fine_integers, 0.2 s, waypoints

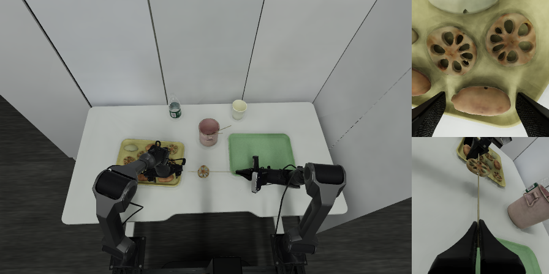R 293 -135 67, 31 87 -39, 80 -2 59, 1. L 292 184 19, -2 1 -100, 19 -98 -1, 88. Camera -96 30 1034, 50 -2 -86, -2 -100 2
29306,-13504,6668,-13692,-19795,-15321,116,29191,18357,1869,-31163,-3037,302,8803

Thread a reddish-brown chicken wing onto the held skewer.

29313,-13505,6689,-13712,-19786,-15340,0,29133,18242,1658,-31169,-2757,292,8950
